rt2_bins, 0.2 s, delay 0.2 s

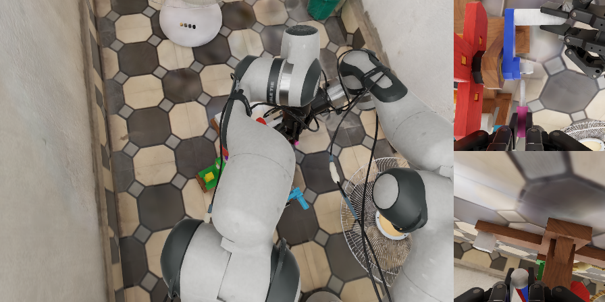R 639 -217 103, -14 86 -49, -92 -29 -26, 20. L 537 -212 200, -41 -12 -90, 31 -95 -1, 13. Camera 308 115 1003, 27 -14 -95, -21 -97 8

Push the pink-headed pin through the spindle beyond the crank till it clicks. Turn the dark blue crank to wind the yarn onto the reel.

0 128 128 128 128 128 128 255 131 129 128 124 133 128 254
